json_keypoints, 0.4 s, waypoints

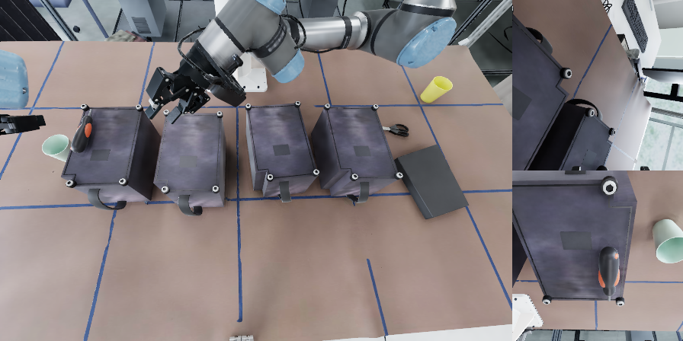R 508 -436 321, -67 1 -74, 0 -100 0, 54. L 497 -163 318, 38 -73 -57, 38 -45 81, 55. Camera 807 9 705, -40 7 -91, 6 100 5
{"right": {"points": [588.8, -436.8, 409.8, 508.4, -399.4, 321.0, 508.1, -472.9, 320.7]}, "left": {"points": [451.3, -75.5, 386.4, 511.1, -179.4, 348.2, 482.6, -145.7, 286.9]}}

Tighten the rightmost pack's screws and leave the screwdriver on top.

{"done": true}
